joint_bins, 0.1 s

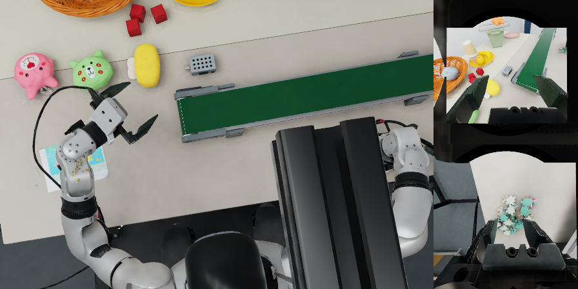R joints -19 -94 37 22 11 -18 66, 186 -375 40, -1 -2 -100, 100 -9 -1, 45. L joints -48 48 -2 1 -24 41 -61, 367 112 188, 50 -80 -34, -86 -50 -10, 82. Camera 89 7 1240, 15 -3 -99, -18 -98 0

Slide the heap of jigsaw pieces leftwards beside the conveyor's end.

131 125 128 119 133 146 123 140 128 128 128 128 128 128 128 255
